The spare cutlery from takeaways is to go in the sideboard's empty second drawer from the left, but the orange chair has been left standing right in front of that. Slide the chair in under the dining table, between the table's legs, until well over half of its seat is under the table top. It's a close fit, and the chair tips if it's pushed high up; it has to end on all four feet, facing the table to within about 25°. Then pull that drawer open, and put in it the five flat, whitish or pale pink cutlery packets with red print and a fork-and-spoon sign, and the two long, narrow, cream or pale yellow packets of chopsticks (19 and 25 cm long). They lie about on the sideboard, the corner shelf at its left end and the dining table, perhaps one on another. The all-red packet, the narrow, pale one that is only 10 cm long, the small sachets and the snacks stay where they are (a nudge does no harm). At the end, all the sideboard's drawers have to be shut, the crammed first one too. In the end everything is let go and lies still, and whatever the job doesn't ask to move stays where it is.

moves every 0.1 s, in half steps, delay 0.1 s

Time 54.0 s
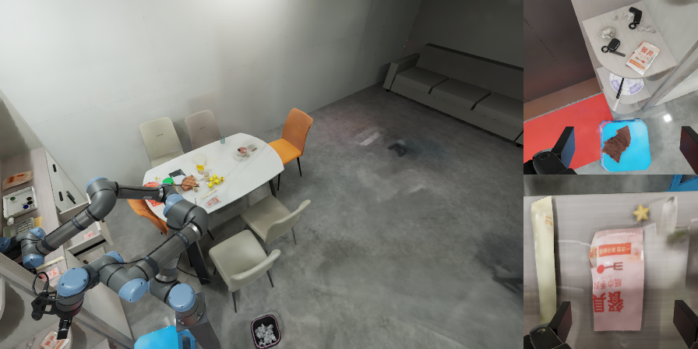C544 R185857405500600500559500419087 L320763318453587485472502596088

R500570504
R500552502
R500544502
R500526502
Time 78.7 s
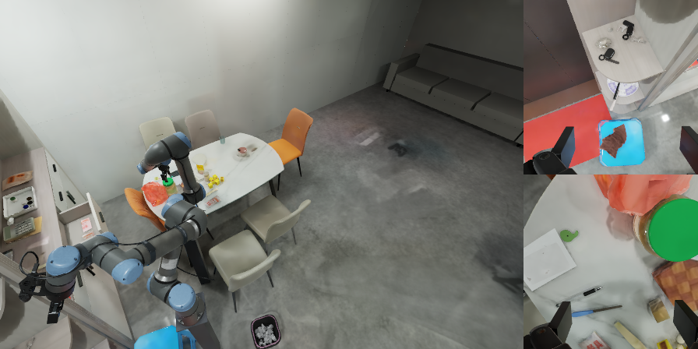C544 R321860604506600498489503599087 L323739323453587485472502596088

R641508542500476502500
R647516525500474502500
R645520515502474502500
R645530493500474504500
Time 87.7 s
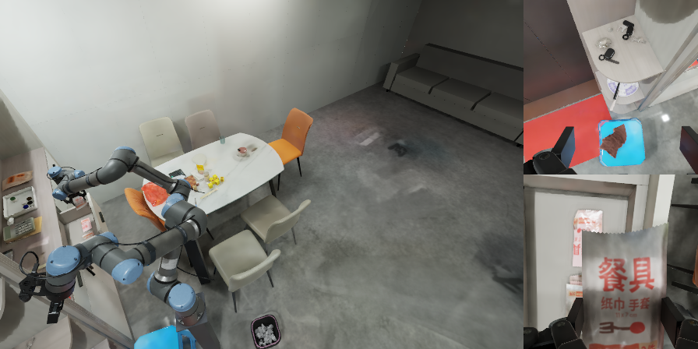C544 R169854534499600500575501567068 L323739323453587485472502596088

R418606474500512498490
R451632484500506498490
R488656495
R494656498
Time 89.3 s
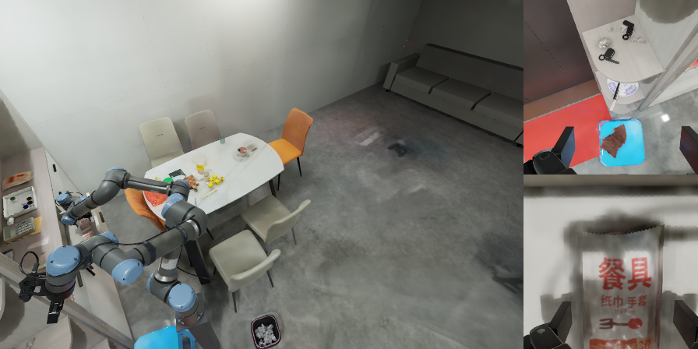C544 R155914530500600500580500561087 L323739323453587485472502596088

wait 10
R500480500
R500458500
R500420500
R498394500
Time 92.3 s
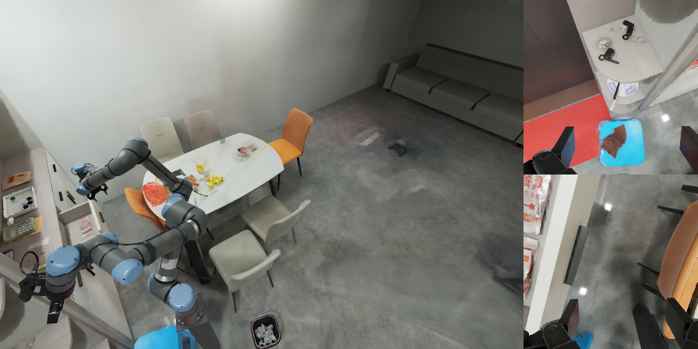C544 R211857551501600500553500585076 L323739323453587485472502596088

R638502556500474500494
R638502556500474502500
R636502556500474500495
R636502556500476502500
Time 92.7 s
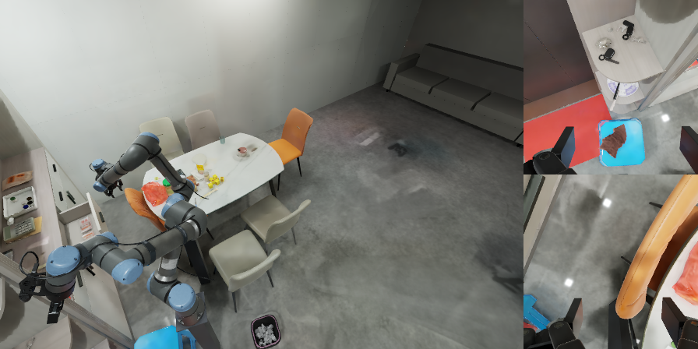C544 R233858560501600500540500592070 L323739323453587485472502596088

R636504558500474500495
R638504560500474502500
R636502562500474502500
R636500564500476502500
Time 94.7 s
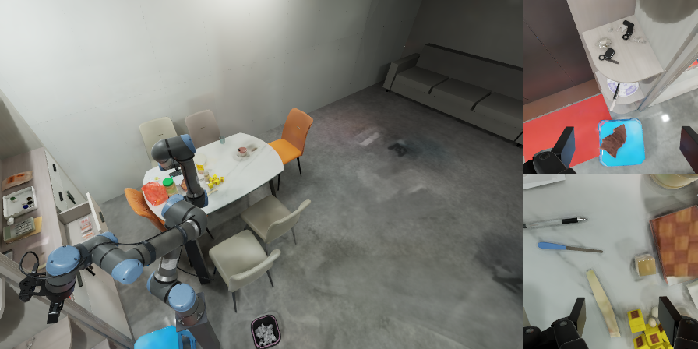C544 R361871615500600500457500590065 L323739323453587485472502596088

R627574517500472500500
R615586516500470500500
R579596512500474500500
R554594508500478500500
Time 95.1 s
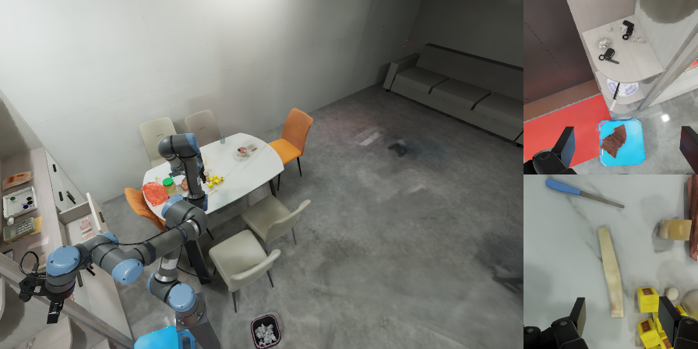C544 R382886618500600499441500581065 L323739323453587485472502596088

R522576504500484500500
R512558501500488500500
R502528502
R502510500
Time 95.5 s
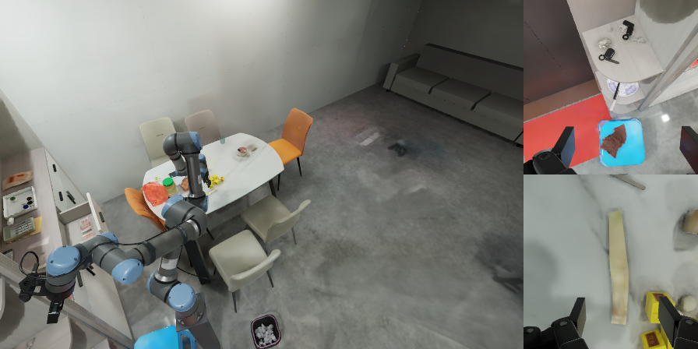C544 R384898618500600499435500576065 L323739323453587485472502596088

hold
hold
R500514500
R500532500
R500560500500498500500
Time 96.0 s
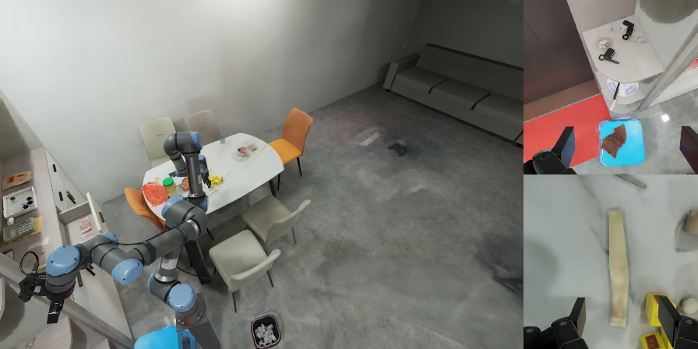C544 R384899618500600500435500576065 L323739323453587485472502596088

R498576502
R498586504500496500500
R498586502
R500572500
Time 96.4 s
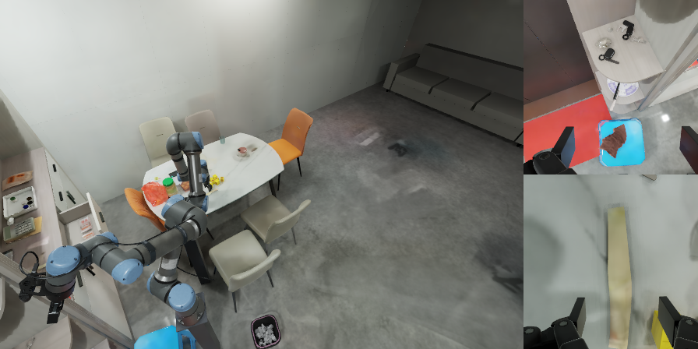C544 R384914619500600500433500575065 L323739323453587485472502596088

R500558500
R500542502
R498536500
R500520500
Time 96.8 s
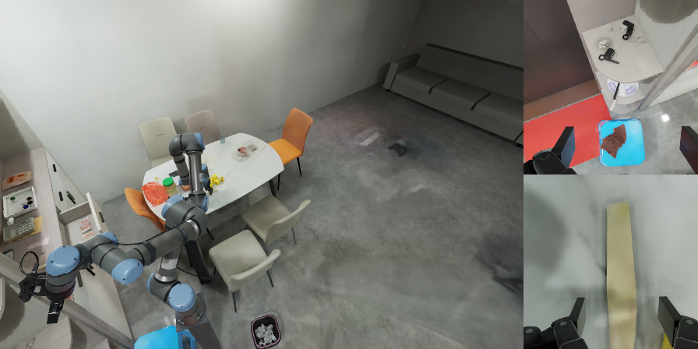C544 R384924619500600499433500575065 L323739323453587485472502596088

R500508500
R500500502500498500460
R500500500500498500460
R500500500500500500460
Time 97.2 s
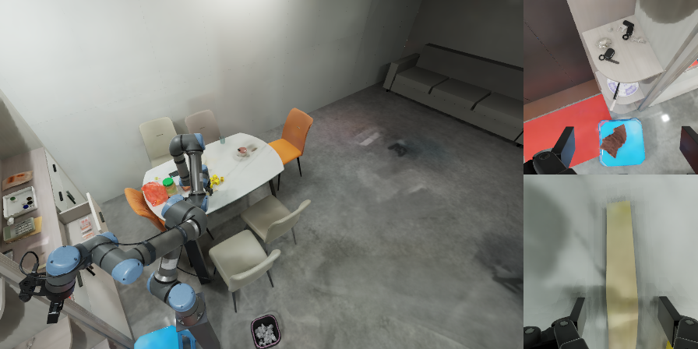C544 R384925619500600499433500574049 L323739323453587485472502596088

R500500500500500500460
R500500500500500500466
R500500500500500500473
R500500500500500500474
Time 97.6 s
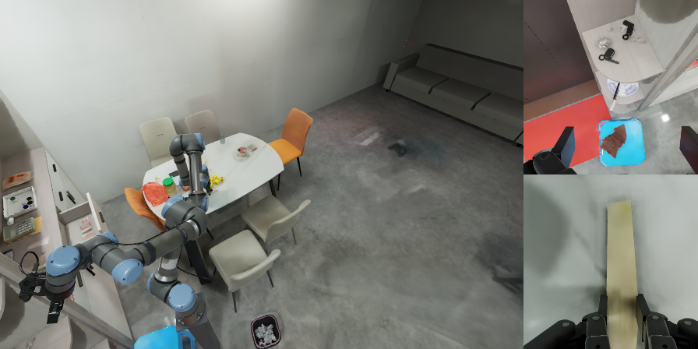C544 R384925619500600499433500574026 L323739323453587485472502596088

R500500500500500500474
hold
hold
hold
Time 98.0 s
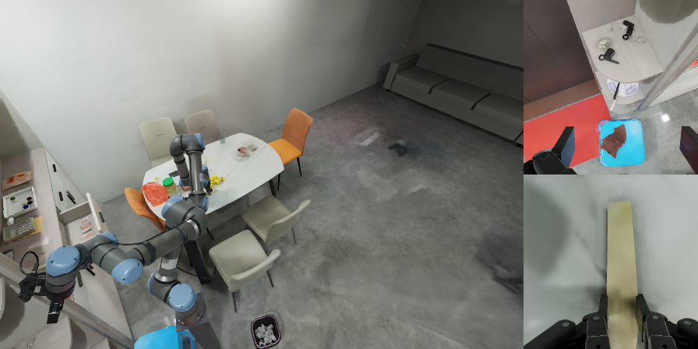C544 R384925619500600499433500574025 L323739323453587485472502596088

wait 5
R500478500500504500490
R500458500500506500490
R500418502500512500490
R500398502502516500490
R494368502502522500490
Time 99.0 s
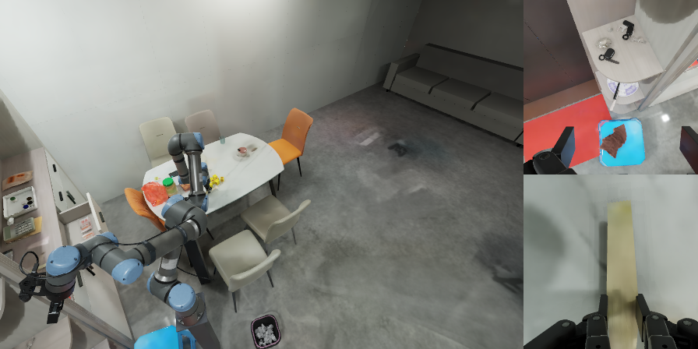C544 R384916618500600499437501577025 L323739323453587485472502596088

R490358499500524500490
R466354496500526500490
R448360492500528500490
R417376486502528500490
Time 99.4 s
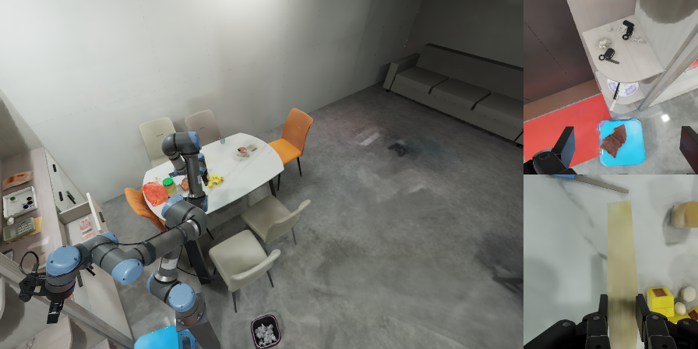C544 R379887617500600499452501588025 L323739323453587485472502596088

R401390485500530500490
R377416479500528500490
R367432478500526500490
R358450473502524500490
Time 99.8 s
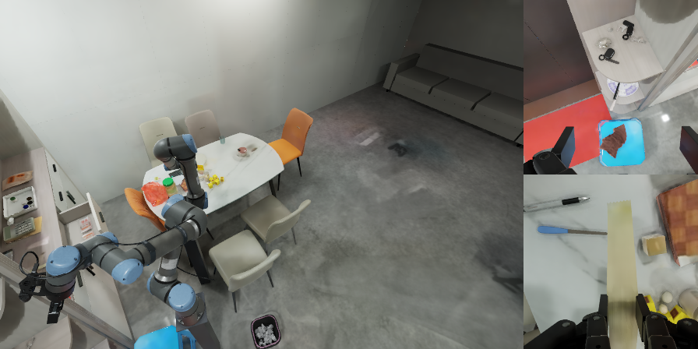C544 R359870614500600499469501595025 L323739323453587485472502596088

R356458469502524500490
R358466462500524500490
R359468456500524500490
R361472448500524500490
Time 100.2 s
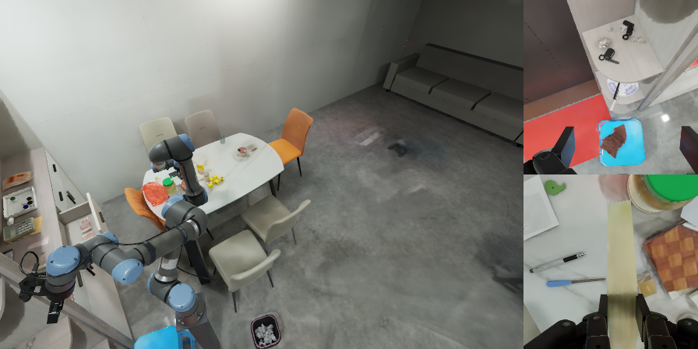C544 R336864608500600500482501598025 L323739323453587485472502596088

R362474440500524500490
R367480430500524500490
R367484424500526502490
R374490417502526502490
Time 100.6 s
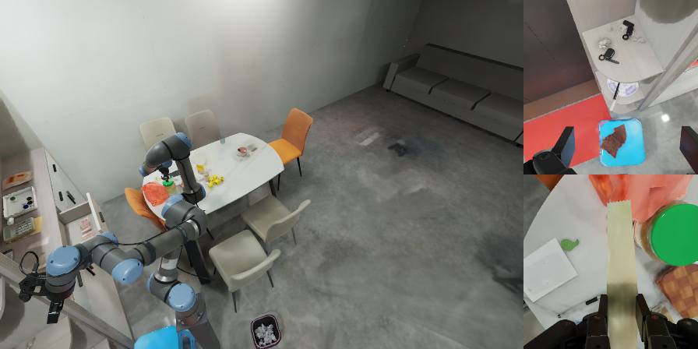C544 R308860595500600500500500600025 L323739323453587485472502596088

R378494411500524500490
R378496409500522500490
R378496411500524500490
R376498413500524500490
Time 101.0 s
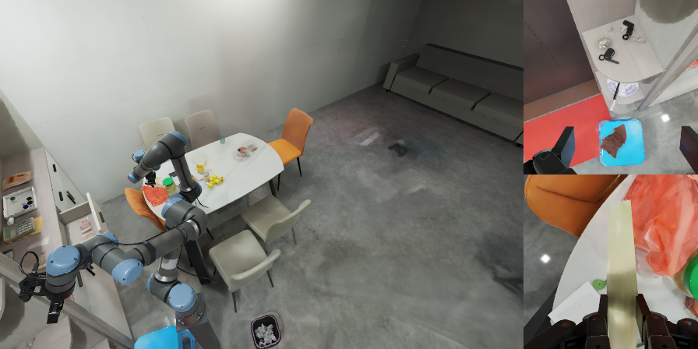C544 R285859579500600500516500599025 L323739323453587485472502596088

R374496417500524500490
R372496418500524500490
R371494420500524500490
R369494422500524500490
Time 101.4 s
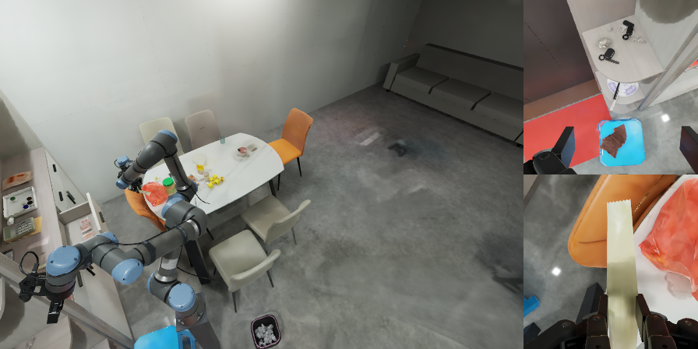C544 R265858565500600500529500596025 L323739323453587485472502596088

R369494424500522500490
R369494424500524500490
R367494426500524500490
R367494428500524500490
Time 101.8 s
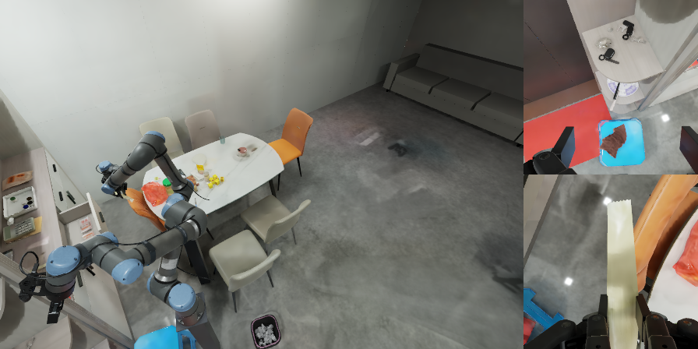C544 R238857550500600500545500589025 L323739323453587485472502596088

R367494430500524500490
R367492430500524500490
R367492430500524500490
R367492428500524500490
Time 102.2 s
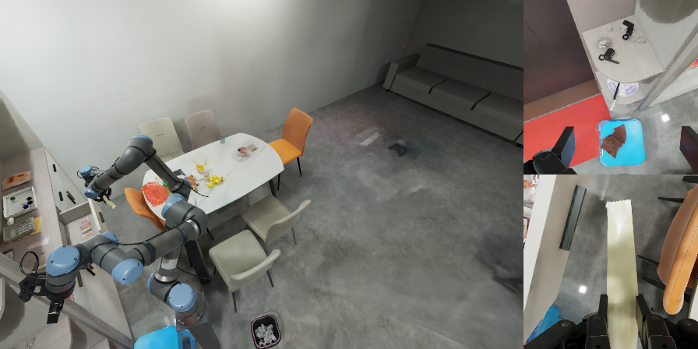C544 R216856539500600500557500582025 L323739323453587485472502596088

R367494428500524498490
R367494428500524498490
R367494430500524500490
R369502430500522500490
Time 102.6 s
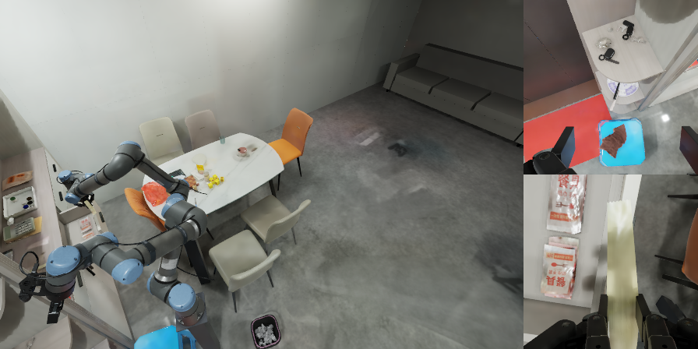C544 R188854524500600500571500571025 L323739323453587485472502596088

R369512430500522500490
R392556442500518500490
R415596454500516500490
R458634475500508500490
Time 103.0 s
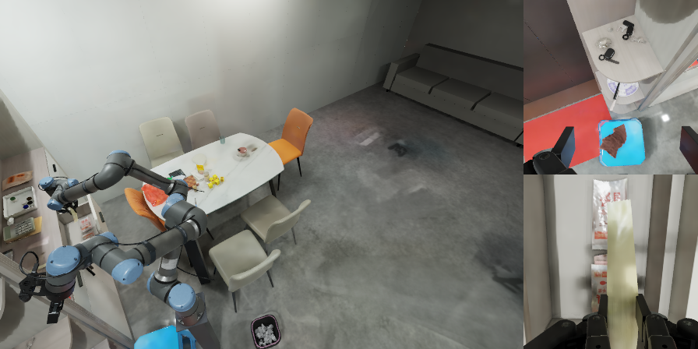C544 R167863514500600500579500562025 L323739323453587485472502596088

R479644486
R500650498
R500648498
R502628498
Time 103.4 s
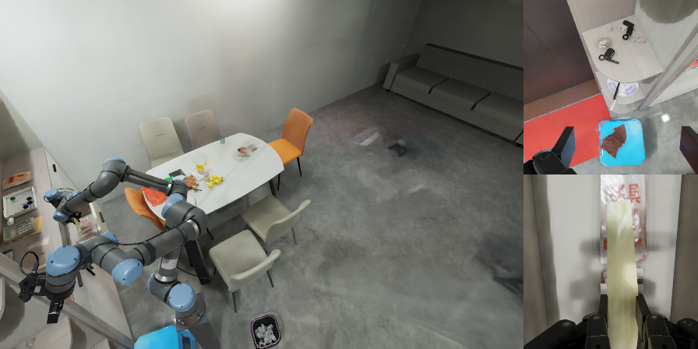C544 R165886512500600500580501560025 L323739323453587485472502596088

R502608498
R502578500
R500560500
R500530500500500498519
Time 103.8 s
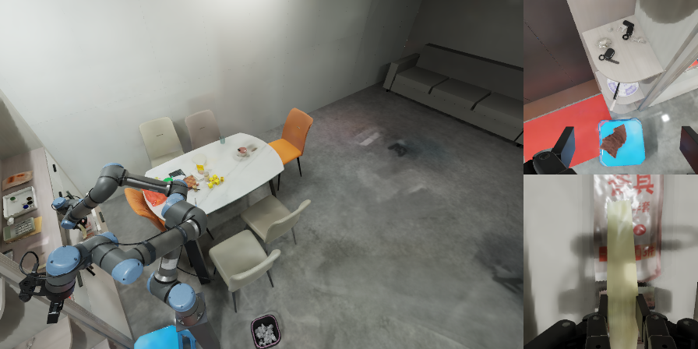C544 R165905512500600500580500560025 L323739323453587485472502596088

R498512498500500500519
R500500498500500500519
R500502500500500500513
hold
